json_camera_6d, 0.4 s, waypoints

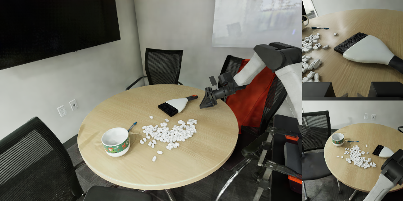R 303 37 925, -87 34 36, 22 -40 89, 16. Camera 548, -10 -87 -49
{"arm": {"position": [0.303, 0.037, 0.925], "rotation": [-0.445, -0.854, -0.271, 0.219, -0.397, 0.891], "gripper": 0.016}}

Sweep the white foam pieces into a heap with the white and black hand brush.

{"arm": {"position": [0.278, -0.024, 0.974], "rotation": [-0.455, -0.882, -0.124, 0.516, -0.375, 0.770], "gripper": 0.010}}
